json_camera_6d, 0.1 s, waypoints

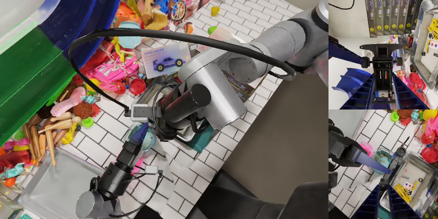R -29 51 529, -45 31 84, -2 -94 34, 20. L -60 58 573, 51 -81 30, -1 34 94, 36. Camera 771, 1 -34 -94
{"right": {"position": [-0.029, 0.051, 0.529], "rotation": [-0.895, -0.132, -0.426, -0.021, -0.942, 0.336], "gripper": 0.020}, "left": {"position": [-0.060, 0.058, 0.573], "rotation": [0.859, 0.484, -0.167, -0.010, 0.342, 0.940], "gripper": 0.036}}

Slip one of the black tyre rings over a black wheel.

{"right": {"position": [-0.030, 0.051, 0.532], "rotation": [-0.894, -0.134, -0.427, -0.019, -0.942, 0.335], "gripper": 0.000}, "left": {"position": [-0.060, 0.057, 0.573], "rotation": [0.858, 0.485, -0.167, -0.011, 0.343, 0.939], "gripper": 0.000}}
